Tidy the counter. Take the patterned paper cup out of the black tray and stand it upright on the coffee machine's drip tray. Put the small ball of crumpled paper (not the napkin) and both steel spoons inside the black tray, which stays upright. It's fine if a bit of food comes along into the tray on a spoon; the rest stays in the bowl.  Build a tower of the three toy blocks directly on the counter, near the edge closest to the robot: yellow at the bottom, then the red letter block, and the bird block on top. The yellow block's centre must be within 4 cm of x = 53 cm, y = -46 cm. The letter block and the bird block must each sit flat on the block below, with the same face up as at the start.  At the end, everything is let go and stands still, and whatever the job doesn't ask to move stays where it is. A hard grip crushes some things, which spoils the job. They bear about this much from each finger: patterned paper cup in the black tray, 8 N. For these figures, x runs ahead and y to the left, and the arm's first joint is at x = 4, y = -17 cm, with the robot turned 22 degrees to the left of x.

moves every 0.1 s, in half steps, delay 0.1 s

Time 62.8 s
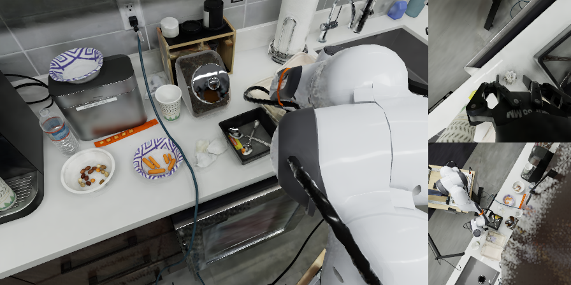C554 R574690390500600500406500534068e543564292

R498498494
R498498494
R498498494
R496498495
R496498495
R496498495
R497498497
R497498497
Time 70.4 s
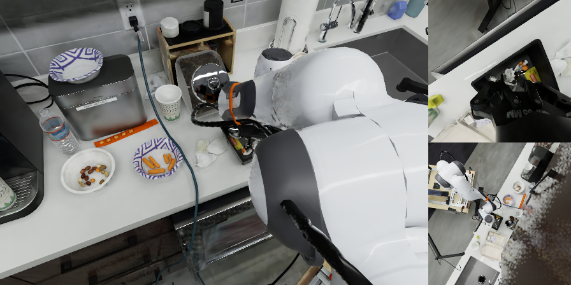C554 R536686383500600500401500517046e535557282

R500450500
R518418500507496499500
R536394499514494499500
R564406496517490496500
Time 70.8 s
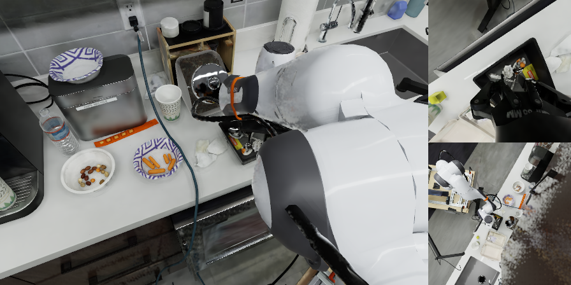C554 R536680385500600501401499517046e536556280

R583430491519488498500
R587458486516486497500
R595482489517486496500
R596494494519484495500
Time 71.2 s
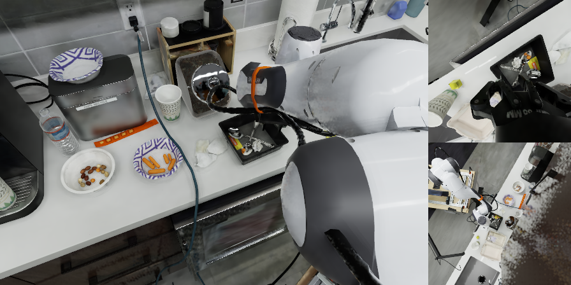C554 R548670386499600509401498515046e541552273

R594498498519484495500
R595498499520484496500
R592494502522484498500
R591492503523484499500
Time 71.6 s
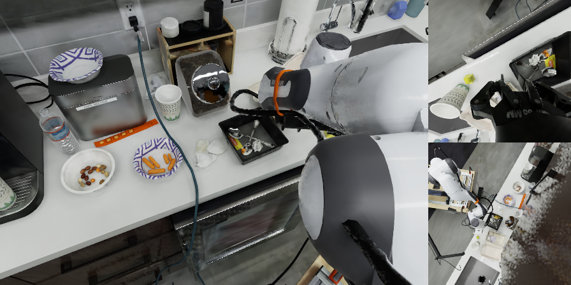C554 R563670386501599516401500511046e545551272

R591492503523484499500
R591492503523484499500
R591492503522484498500
R592492505522486498500
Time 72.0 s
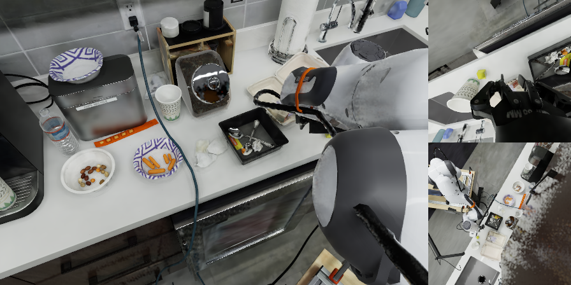C554 R577669387500597525400498506046e548551272

R586494507520486496500
R577498509519488495500
R566502511516488494500
R542504510511490494500
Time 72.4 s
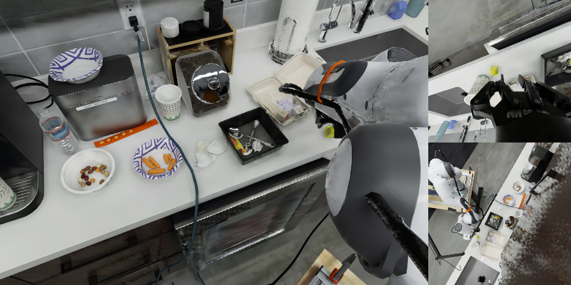C554 R590668387498595533400497502046e550551272

R536504512509492492500
R531502516509492492500
R532502517511492494500
R534502516511492494500
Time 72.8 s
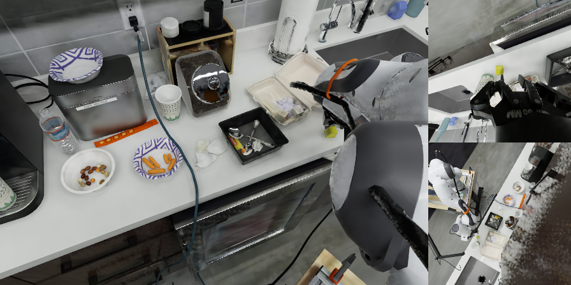C554 R595668387497594535400497500046e551552272

R534502516508494494500
R526502515506494492500
R523502515506494492500
R523504515508494494500
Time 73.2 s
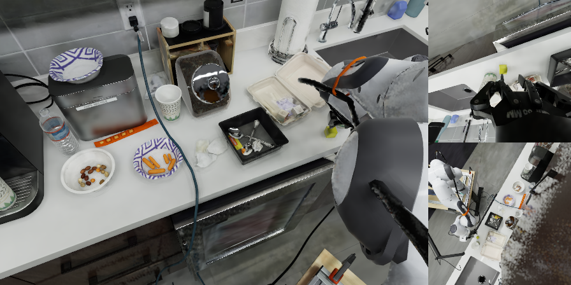C554 R598668388497593537400497499046e552552273

R526504515508494494500
R524504514508494494500
R520502512505496493500
R515502511505496493500
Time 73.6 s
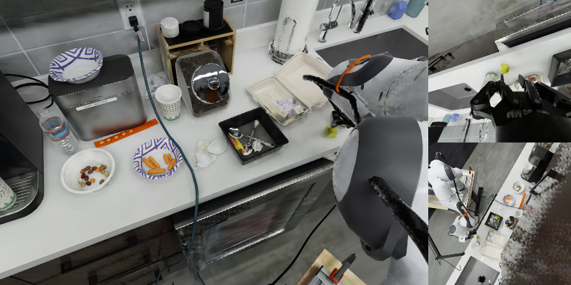C554 R600668388496592539400497498046e553552274

R510502512505496493500
R509502511505496493500
R510502512505496493500
R509502508503496495500
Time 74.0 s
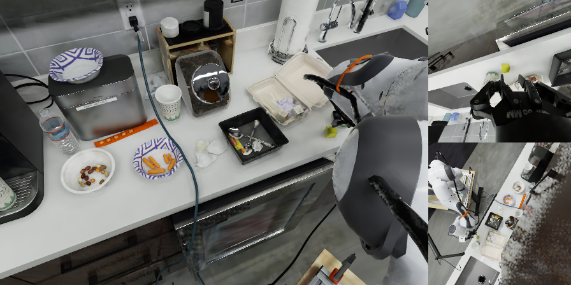C554 R601668389497592540400498497046e553552274

R507502505
R505502503
hold
hold
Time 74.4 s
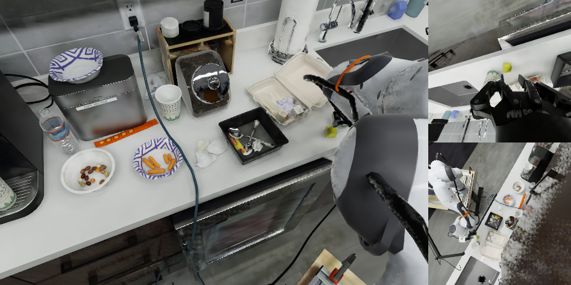C554 R602669389498591540400500496046e553553275

hold
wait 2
R497506500500502500507
R497514503500504500507
R496530508500506500506
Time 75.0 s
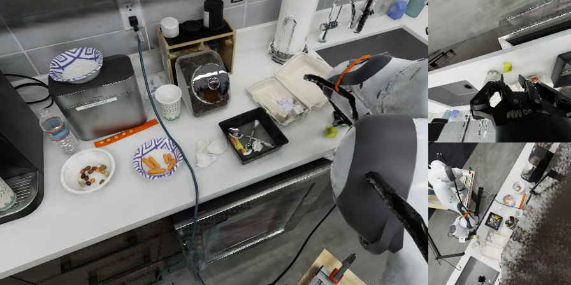C554 R602669390498591541400500496050e553553276

R496546511500506500500
R498562517
R499568521499504498500
R503564523
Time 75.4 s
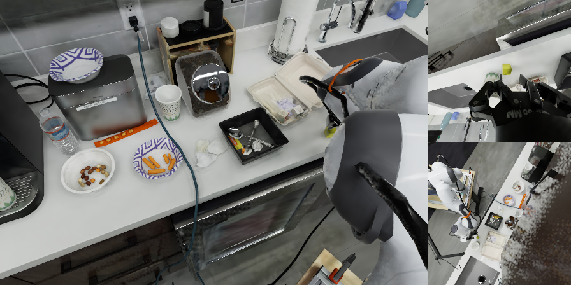C554 R601674391499591541400499499053e552555279

R505554525499504498500
R505538522
R505528519
R506520516
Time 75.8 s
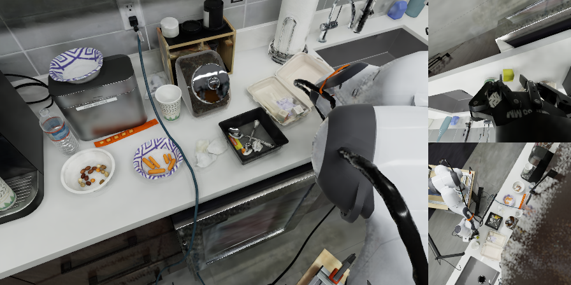C554 R601683393500592540400500500053e552559286

R504516515
R503516513
R502514512
R502514512
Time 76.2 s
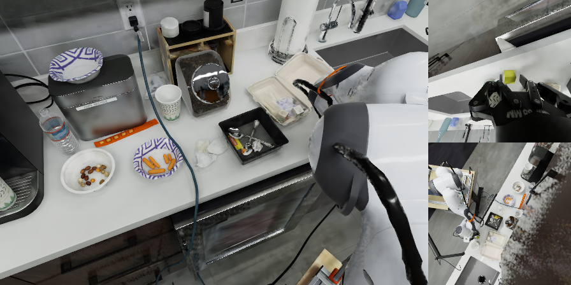C554 R601686395500591540400500501053e553561288

R502514512
R502510509
R502506506
R501500504
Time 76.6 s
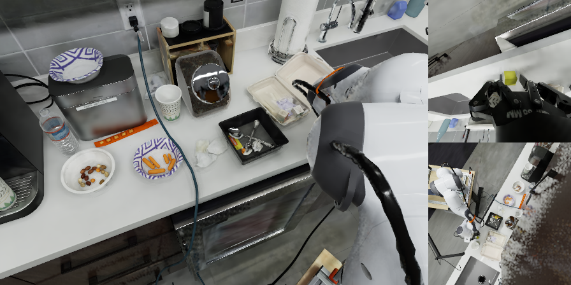C554 R601688396500592540400500501053e553563290

R503498503
R501496504
R501498502
hold
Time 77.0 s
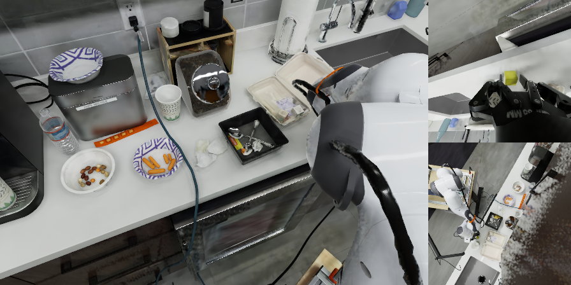C554 R601688397500591541400500501053e553563290

hold
hold
R499500498500500500460
R499500498500500500460
R499500498500500500460
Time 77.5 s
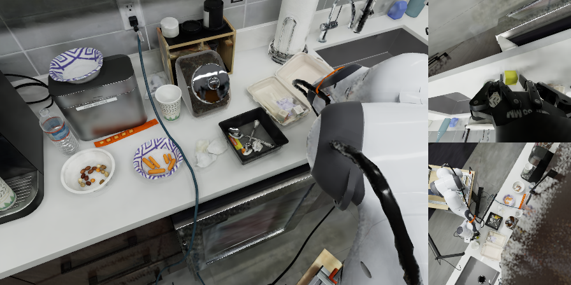C554 R601688397500591541400500500045e553563290

R499500498500500500460
R499492496500500500470
R500484490500500500471
R493472482500498500471
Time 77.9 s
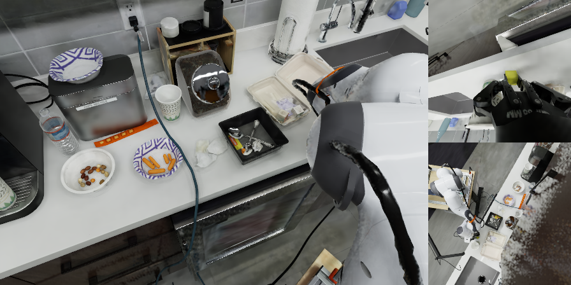C554 R601688397500591541400500501030e553563290

R486458473498494501490
R460450458498486501490
R435448440497476500490
R427452433496474501490
R410464429496470501490
